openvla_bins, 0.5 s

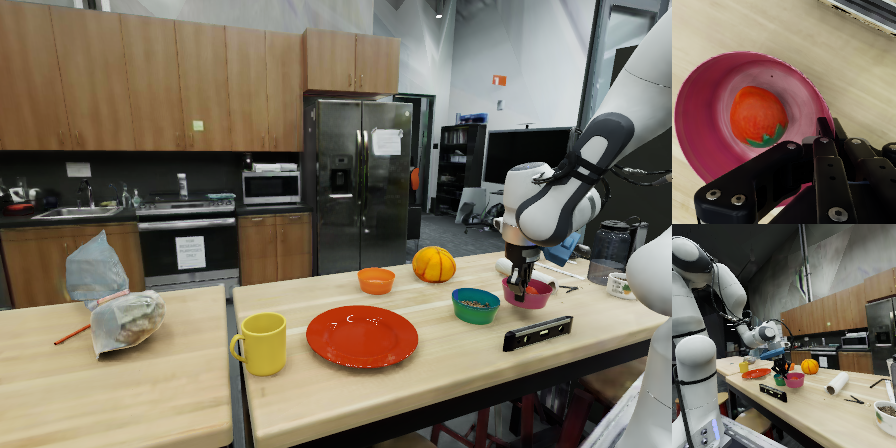R 469 185 861, 16 92 37, -68 37 -63, 5. Camera 450, 0 -97 -24

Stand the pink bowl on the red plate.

48 109 102 128 128 129 1
